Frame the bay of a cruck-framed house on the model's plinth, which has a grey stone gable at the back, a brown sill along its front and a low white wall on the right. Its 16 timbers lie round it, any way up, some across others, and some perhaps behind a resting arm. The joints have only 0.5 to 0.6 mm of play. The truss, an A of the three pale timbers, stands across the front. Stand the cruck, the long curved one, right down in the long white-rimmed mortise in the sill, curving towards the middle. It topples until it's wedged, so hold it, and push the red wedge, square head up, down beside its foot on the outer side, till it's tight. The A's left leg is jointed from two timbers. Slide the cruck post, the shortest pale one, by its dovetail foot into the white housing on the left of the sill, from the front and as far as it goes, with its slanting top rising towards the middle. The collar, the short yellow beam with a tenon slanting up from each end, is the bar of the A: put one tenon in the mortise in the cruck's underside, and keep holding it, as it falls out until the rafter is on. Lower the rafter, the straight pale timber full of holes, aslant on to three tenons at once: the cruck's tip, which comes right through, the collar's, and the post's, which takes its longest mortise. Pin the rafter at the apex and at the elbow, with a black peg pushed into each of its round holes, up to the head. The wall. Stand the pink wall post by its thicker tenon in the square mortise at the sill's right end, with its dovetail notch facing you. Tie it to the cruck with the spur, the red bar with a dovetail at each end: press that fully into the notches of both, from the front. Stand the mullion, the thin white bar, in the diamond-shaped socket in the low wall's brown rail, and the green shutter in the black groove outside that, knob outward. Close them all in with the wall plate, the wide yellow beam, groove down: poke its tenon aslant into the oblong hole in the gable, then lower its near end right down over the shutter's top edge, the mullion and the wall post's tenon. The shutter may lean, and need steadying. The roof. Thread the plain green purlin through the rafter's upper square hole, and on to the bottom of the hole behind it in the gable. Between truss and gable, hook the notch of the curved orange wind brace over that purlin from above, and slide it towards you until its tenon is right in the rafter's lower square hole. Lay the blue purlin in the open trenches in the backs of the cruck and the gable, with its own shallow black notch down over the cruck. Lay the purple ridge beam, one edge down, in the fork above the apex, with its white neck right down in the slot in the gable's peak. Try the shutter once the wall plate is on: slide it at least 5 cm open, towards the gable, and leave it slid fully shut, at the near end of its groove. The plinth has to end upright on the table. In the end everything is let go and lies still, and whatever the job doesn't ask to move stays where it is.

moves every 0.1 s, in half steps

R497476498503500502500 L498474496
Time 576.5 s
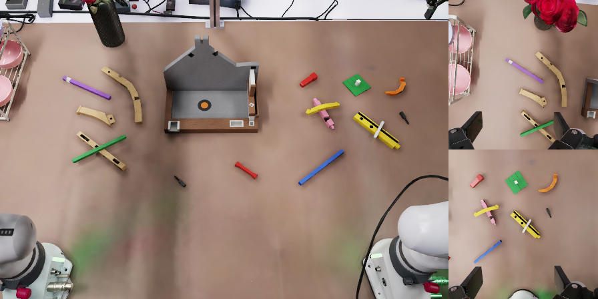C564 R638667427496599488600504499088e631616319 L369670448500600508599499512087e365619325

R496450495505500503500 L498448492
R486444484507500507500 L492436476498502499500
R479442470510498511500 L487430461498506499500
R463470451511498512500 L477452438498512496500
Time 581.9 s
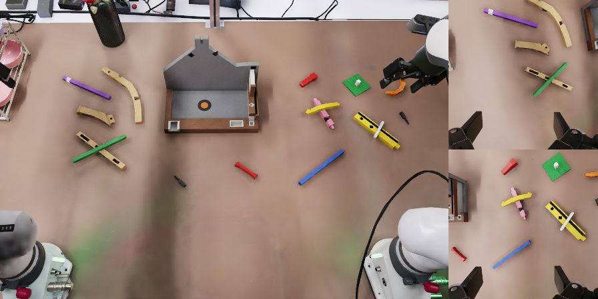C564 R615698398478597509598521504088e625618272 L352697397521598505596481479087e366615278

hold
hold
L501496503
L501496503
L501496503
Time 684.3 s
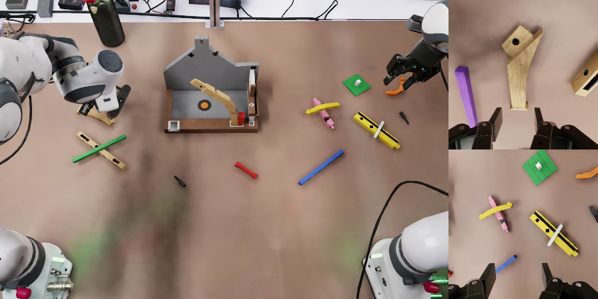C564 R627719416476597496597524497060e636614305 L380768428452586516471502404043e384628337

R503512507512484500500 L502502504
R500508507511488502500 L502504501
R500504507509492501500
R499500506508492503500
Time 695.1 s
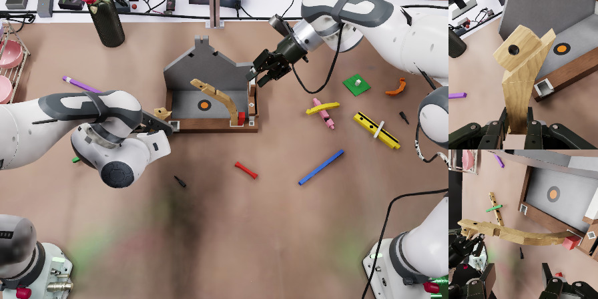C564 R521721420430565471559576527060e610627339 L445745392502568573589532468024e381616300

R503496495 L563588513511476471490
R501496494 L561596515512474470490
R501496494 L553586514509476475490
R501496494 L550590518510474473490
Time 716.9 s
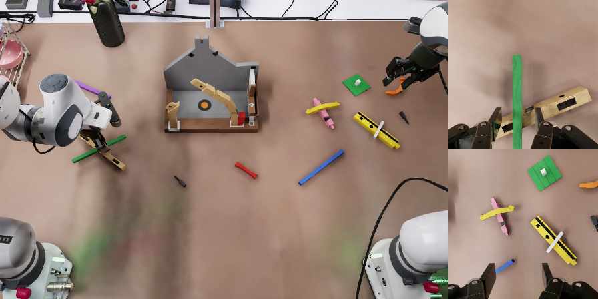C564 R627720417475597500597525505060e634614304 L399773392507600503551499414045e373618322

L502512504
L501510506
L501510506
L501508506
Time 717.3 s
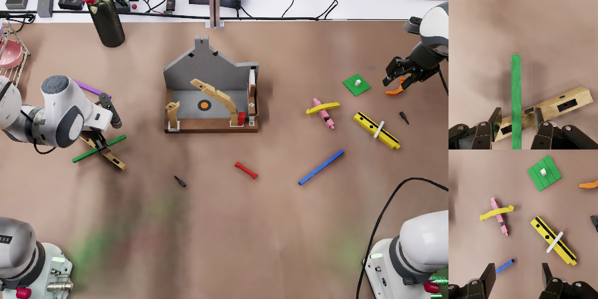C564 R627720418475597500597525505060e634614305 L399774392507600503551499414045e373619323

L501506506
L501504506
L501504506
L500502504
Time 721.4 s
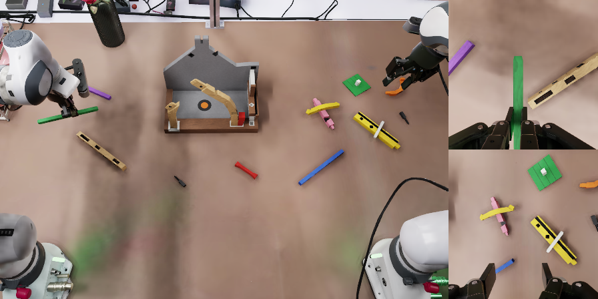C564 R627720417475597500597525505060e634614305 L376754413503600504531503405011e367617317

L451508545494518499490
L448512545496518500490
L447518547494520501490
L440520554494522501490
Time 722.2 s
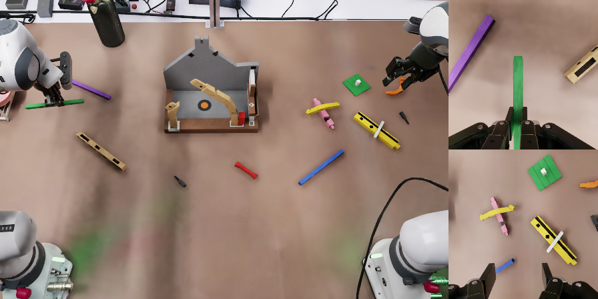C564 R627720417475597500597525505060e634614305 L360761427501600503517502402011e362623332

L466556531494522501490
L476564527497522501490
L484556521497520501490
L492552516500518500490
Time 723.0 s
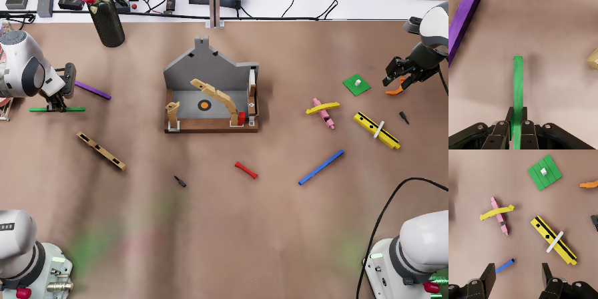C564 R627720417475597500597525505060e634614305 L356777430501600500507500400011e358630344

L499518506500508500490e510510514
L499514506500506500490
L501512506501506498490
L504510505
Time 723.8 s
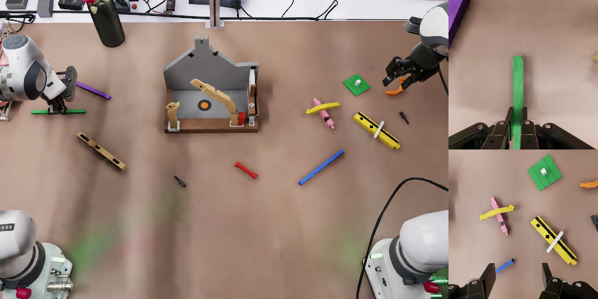C564 R627720417475597500597525505060e634614305 L355780430500600501506501400011e358632346

L505508503
L505506503
L505506503
L505506503
L505506503
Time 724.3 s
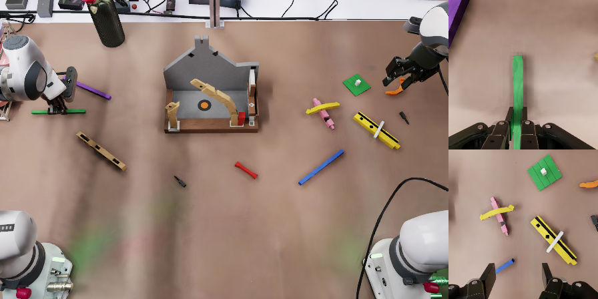C564 R627720417475597500597525505060e634614305 L355781431500600501505501400011e359633347

L506506501
L506504501
L506502501
L504502500
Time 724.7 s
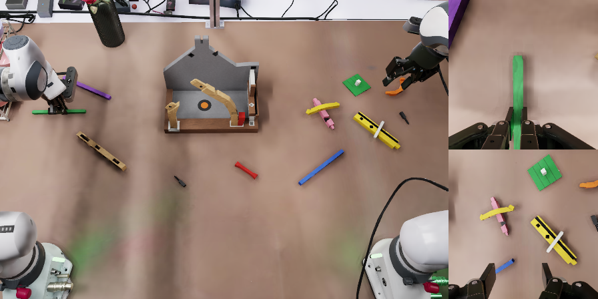C564 R627720417475597500597525505060e634614305 L355781431501600501504501400011e359633347

L504502500
L503502499
L504502498
L503502499
L504502498
L504502498
L504502498
L504502498
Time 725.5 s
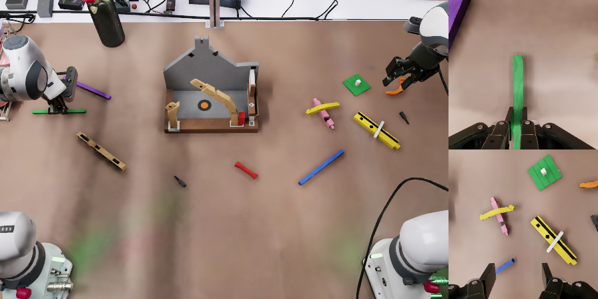C564 R627720417475597500597525505060e634614305 L355781431501600501504501400011e359633347

L504502498500500500514
L504502498500500500512
L504502498500500500512
hold
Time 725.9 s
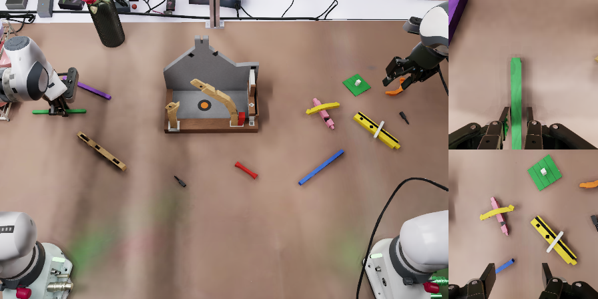C564 R627720417475597500597525505060e634614305 L356782431501600501504501400024e359633348

L500500500
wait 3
L500490500
L500482500
L500466500
L498452499
L496432500
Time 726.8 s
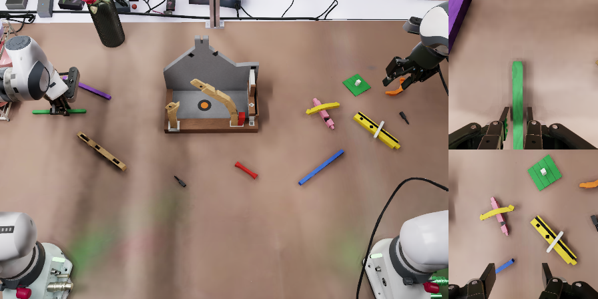C564 R627720417475597500597525505060e634614305 L357782431501600501504501400023e360633347

L492414497
L491418492
L491430487
L492446483
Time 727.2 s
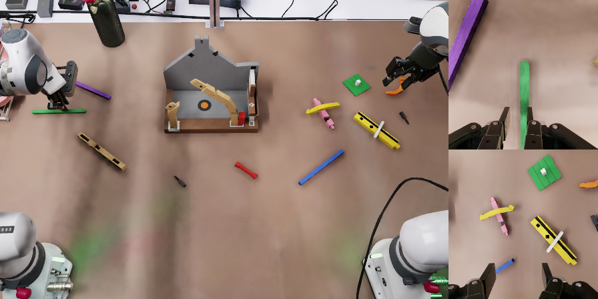C564 R627720417475597500597525505060e634614305 L357776433501600502504502400023e360631345

L491460480
L491466480
L492468483
L492472486
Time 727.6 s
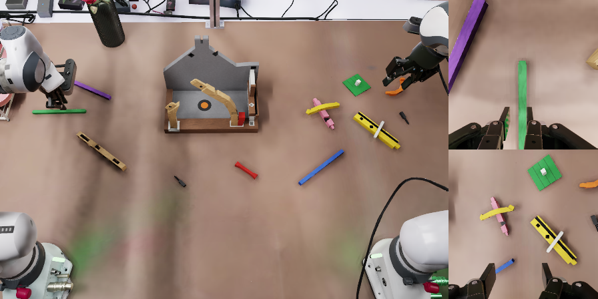C564 R627720417475597500597525505060e634614305 L357773432501600501504501400023e360629343

L491482487
L494492491
L496500495
L499506502
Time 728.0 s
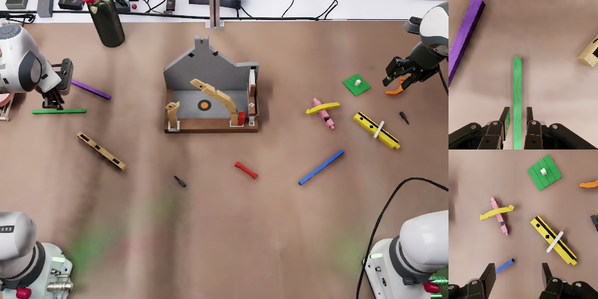C564 R627720417475597500597525505060e634614305 L356770430501600501505501400023e360627340

L501506506
L502506508
L502504508
L500504507
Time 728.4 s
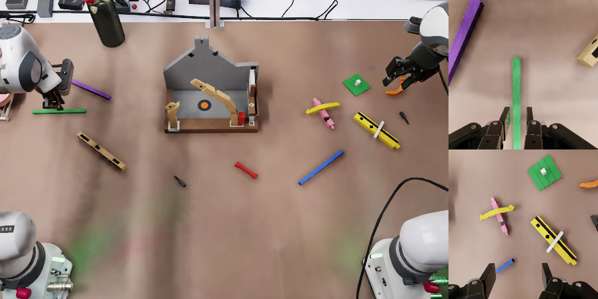C564 R627720417475597500597525505060e634614305 L356770430501600501504501400023e360627340

L500504507
L499504509
L499504509
L500504507
R500480500496510500500 L500484507498488499500
R497460501494520499500 L501462506498476496500
R492448505489532498500 L506434499494460494500
R486442508489540498500 L511410486492450495500
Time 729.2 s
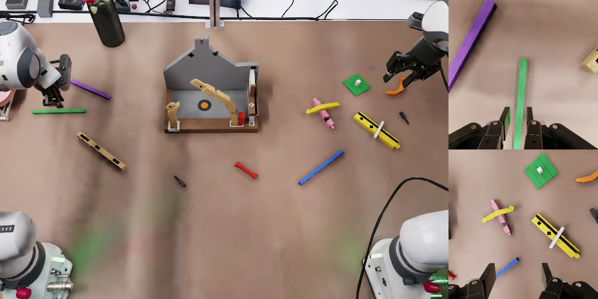C564 R626716418475597499597525493060e634614304 L356767431503600500515500401023e360627339

R478462512488544497476 L518392471492446495536
R472482515488544497476 L523384460492444495536
R478496512490532496477 L523406460493456496535
R473516516489530498493 L528414452493458496522
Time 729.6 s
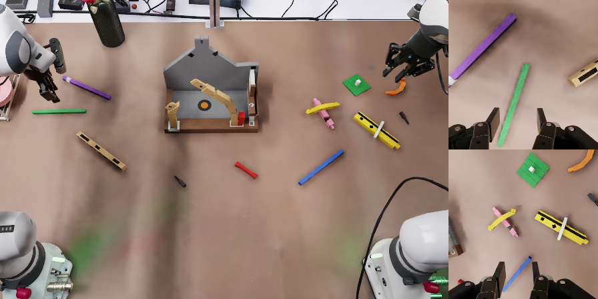C564 R622712419475597499593523471036e633614304 L358753430506600499537496407055e362622331

R468530525488532497500 L533420443493458496510
R467536529489532498500 L534428441493460496500
R458552540489532498500 L537422434493460496500
R451562547491534499500 L540416428493458496500
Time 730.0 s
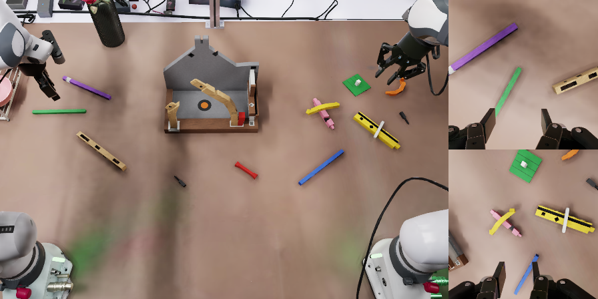C564 R617715420477597497587520455036e631614307 L362744425509600497553493416059e363619323

R449564548491532499500 L540416428493458496500
R445570550491534499500 L542414425495458497500
R441574553490534501500 L544416422495456497500
R442574551490534501500 L544420422493458496500
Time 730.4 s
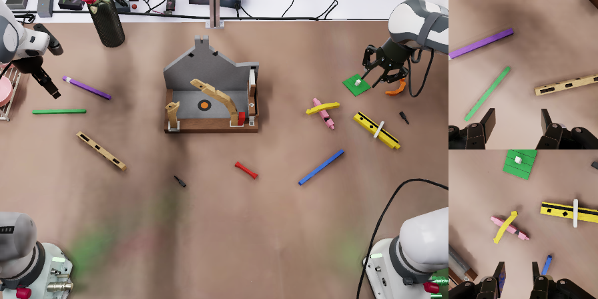C564 R610724424477597496578516440036e629615315 L367732418512599497568489428059e365615312

R439578552490534501500 L546420420493456496500
R439584552491536499500 L546422420493454496500
R444578548491534499500 L540430426495458497500
R443582545491536499500 L540434426495456497500
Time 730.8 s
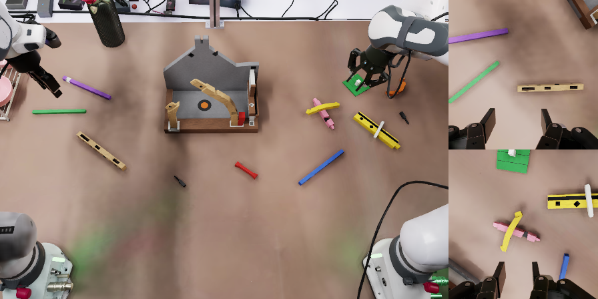C564 R602734428477597494567512426036e627618323 L373722410515599497581486443059e367614300

R445586543491538499500 L541438424493452496500
R454574540493532500500 L535450432493458496500
R457582534491534499500 L533460436494456494500
R460586534491538499500 L532468438494452494500
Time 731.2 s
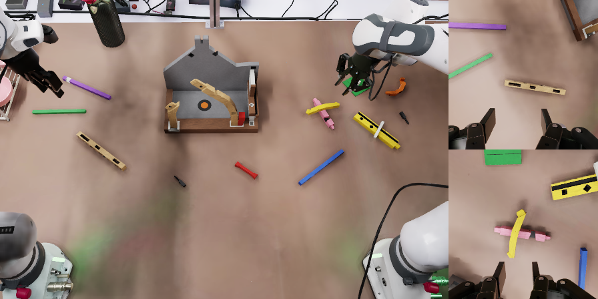C564 R596744431476597493552507415036e624621331 L378715404518598497590483460059e369614291

R467574529493532500500 L527478446496460495500
R472574525494530499500 L522490450495460497500
R477568521494526499500 L517498454495460497500
R480564521496524500500 L514504459495460497500
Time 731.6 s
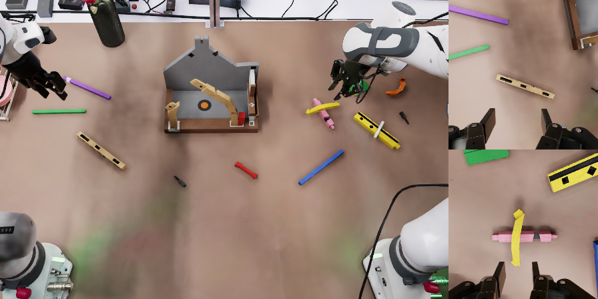C564 R593753432475597492539503408036e622624337 L381714400520598498595480477059e369614286

R484550518498518499500 L509504468497468498500
R487544518500512500500 L504510474498472496500
R488538516500508500500 L502516482499472497500
R488536516500506500500 L501518484501474498500
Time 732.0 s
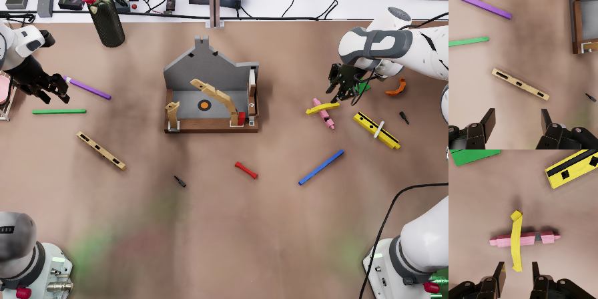C564 R592758432475596492533501406036e621625340 L382716397522597498597478489059e370614284

R488534516 L500518486500476500500
R488536516 L501518484500476500500
R489536514503504499500 L501516487500478500500
R489536514 L501516487501478498500
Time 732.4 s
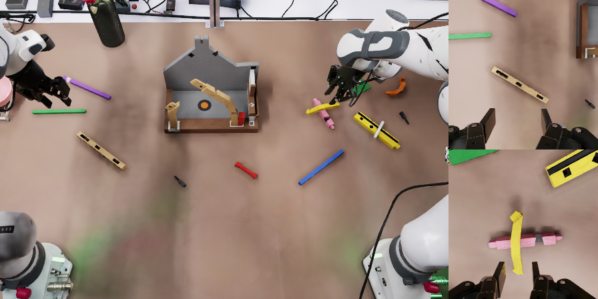C564 R592760432475596492532500405036e621626342 L382719397523597499597477496059e370614285

R490532512 L500510488501482498500
R490526512 L500504488502486501500
R493520512 L499500490502488501500
R493518512 L501496491502490501500
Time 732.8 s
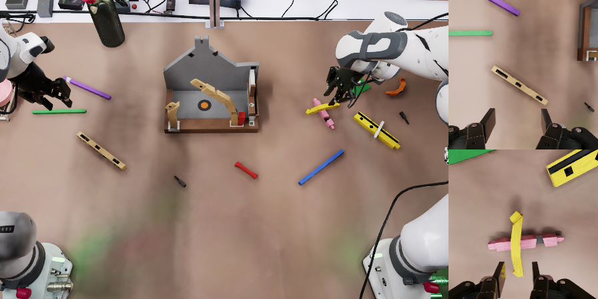C564 R592761432475596492532500405036e621627343 L382721397523597499597477500059e370614284

R493516512 L499496490502490501500
R493518512 L499496490502490501500
R494516510 L499496490502492501500
R497514508 L501496491
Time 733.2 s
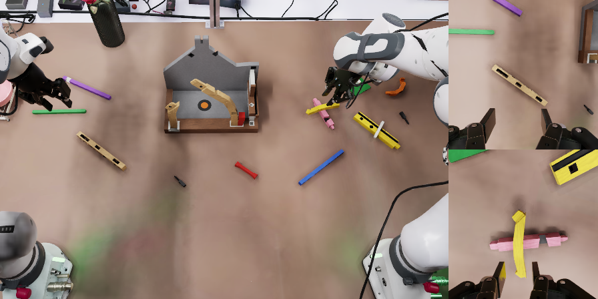C564 R590763433475596493531501405036e620628343 L382721396523597500597477503059e371614283

R500508507 L500496493
R502502504 L499498497
R503498502
R503496499
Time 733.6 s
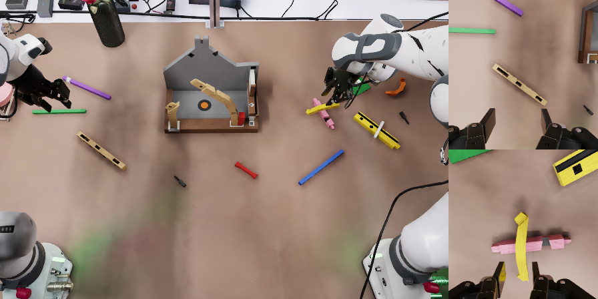C564 R590764434475597493531502405036e619628344 L382720395523597501597477504059e371615281

R501496498
R500496496
R500496496
R500496496
R500496496
R500496496
R500496496
R498514496500500500513
R496530495500500500513
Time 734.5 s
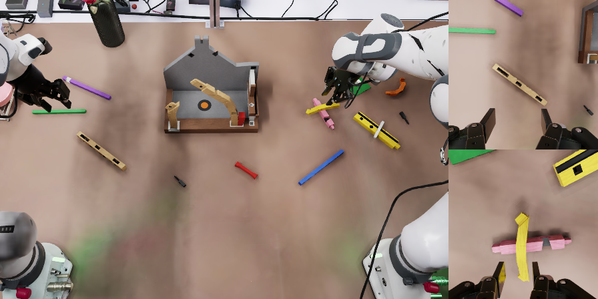C564 R590764434475597494531502405043e619629345 L382720395523597501597477504059e371615281

R494544494500500500513
R494554494
R495554497
R497548498
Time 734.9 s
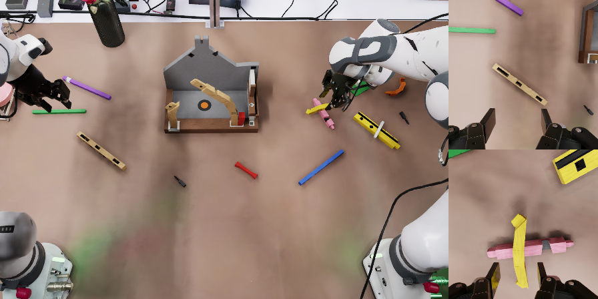C564 R590769433475597493530501404050e618630347 L382720395523597501597477504059e371615281

R496540500
R497528501 L501496503
R496526502 L501496503
R496526502 L501496503
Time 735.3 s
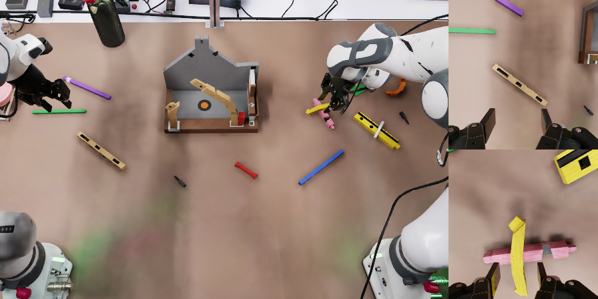C564 R590772433475597493529500404050e618632349 L382720395523597501597477504059e371615282

R496522502
R496522502
R496522502
R496522502
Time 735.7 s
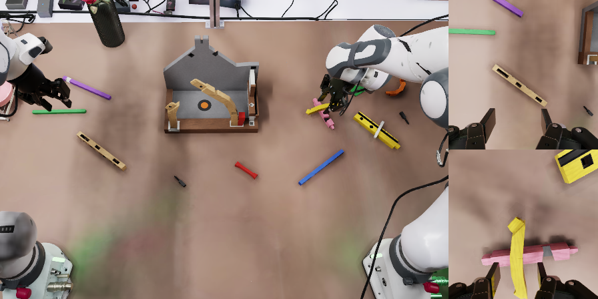C564 R589774433475597493529500404050e617632349 L382720396523597501597477504059e371615282

R496522502
R498520503
R498516503
R498514503
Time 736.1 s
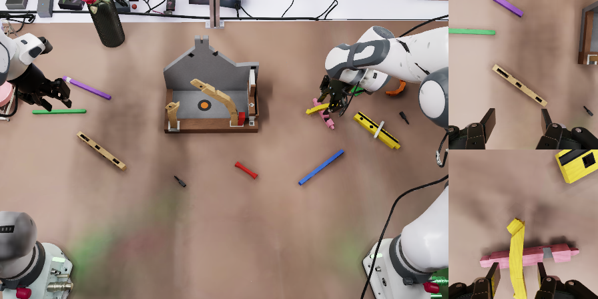C564 R589775433475597493529500404050e617633350 L382720396523597501597477504059e371615282

R497512505
R497512505
R498512503
R499510502
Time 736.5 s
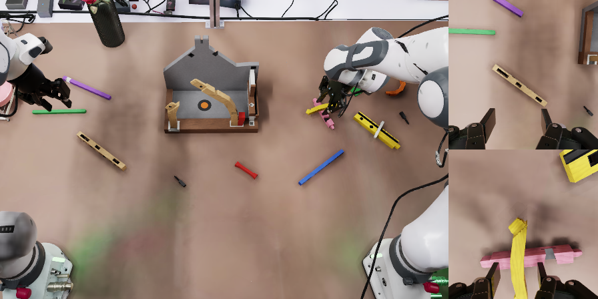C564 R589776433475597494531501405050e617633350 L382720396523597501597477504059e371615282

R502504501
hold
R503496502
R501496503
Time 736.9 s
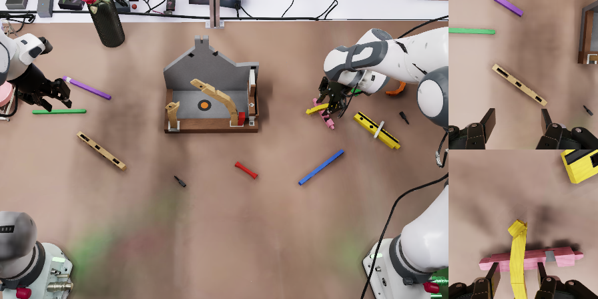C564 R589777433475597494531502405050e617634351 L382720396523597501597477504059e371615282

R501496503
R499496502
hold
hold
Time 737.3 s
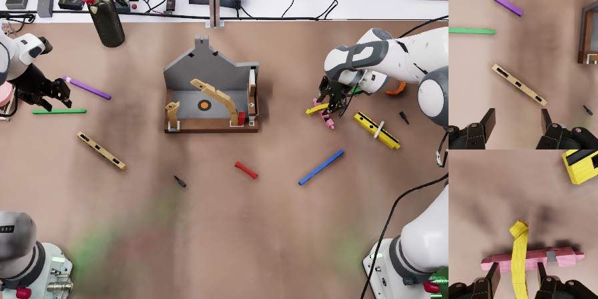C564 R589777434475597494531502405050e617634351 L383720395523597501597477504059e371615282

hold
R499498497498500499460
R499498497498500499460
R499498497498500499460
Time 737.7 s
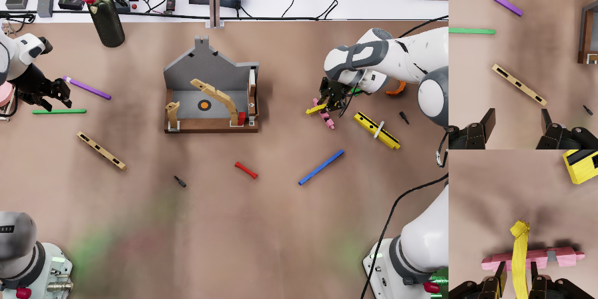C564 R589777434475597494531502405025e617634351 L383720395523597501597477504059e371615282

R499498497498500499468
R499500497498500499484
R499500497498500499485
R499498497498500499485
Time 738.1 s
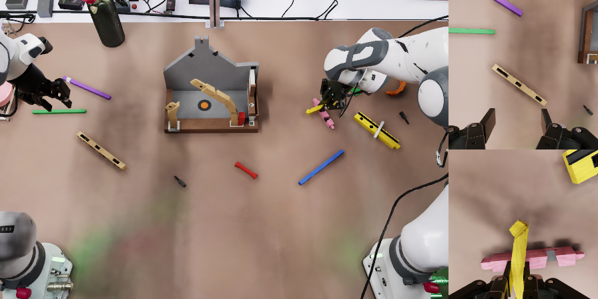C564 R589777433475597494531502405016e617634351 L383720395523597501597477504059e371615282

R501498498500500500485
hold
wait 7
R501484498 L504472493
R501468498 L507444488
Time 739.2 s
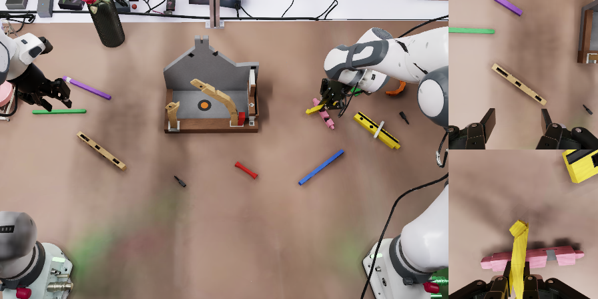C564 R589776434475597494531502405016e618633351 L383719395523597500597477504059e371615282

R501454498 L525426478500502496500
R502444497 L538416465501502494500
R503452495 L538430465503500495500
R505462492499490494490 L559444466501504487500
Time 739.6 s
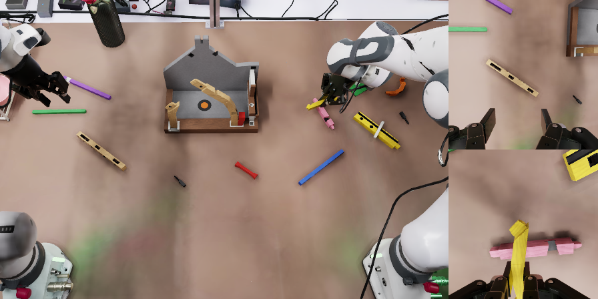C564 R588770435473596494532503405016e618631348 L387709392526597498597474500059e371616277

R507472488498478492490 L578456466499506478500
R506478487499472490490 L587466470499508476500
R504480490501466491490 L594474479499512471500
R501480494502462489490 L597480488499514468500
